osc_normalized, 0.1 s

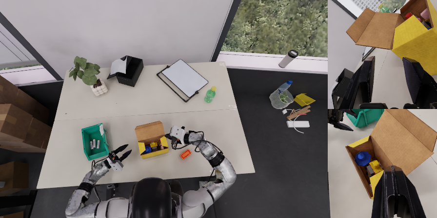R 303 -51 198, 27 81 -53, 95 -31 0, 0. L 258 150 137, 65 -75 -11, -56 -38 -73, 35. Camera 69 -32 1002, 43 -1 -90, -2 -100 0

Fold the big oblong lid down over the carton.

[0.000, 0.000, -0.008, -0.004, 0.005, -0.001, 1.00, -0.009, -0.023, 0.008, 0.053, -0.105, -0.010, 0.14]
